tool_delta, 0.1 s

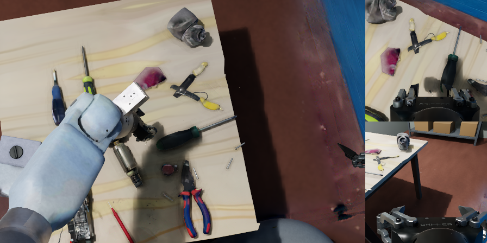R 416 1148 268, -51 60 62, 79 4 61, 103. L -82 1130 284, 27 94 22, 62 0 -78, 48. Camera 1242, 0 97 25, 100 0 0

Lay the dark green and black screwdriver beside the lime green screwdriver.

L509540521491500524499
